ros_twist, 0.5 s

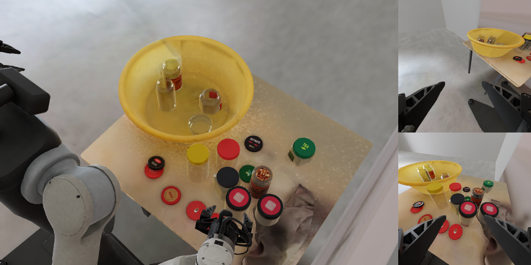R 250 -401 198, 74 31 -60, 39 -92 1, 82. L 250 500 203, 70 -42 -58, -50 -86 1, 82. Camera -98 -571 1248, 41 32 -85, 62 -79 0

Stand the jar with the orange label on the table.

right_twist: {linear: {x: 0.000, y: 0.000, z: 0.000}, angular: {x: 0.00, y: 0.00, z: 0.00}}
right_gripper: {position: 0.082}
left_twist: {linear: {x: 0.102, y: -0.007, z: 0.038}, angular: {x: -0.06, y: -0.06, z: 0.02}}
left_gripper: {position: 0.082}
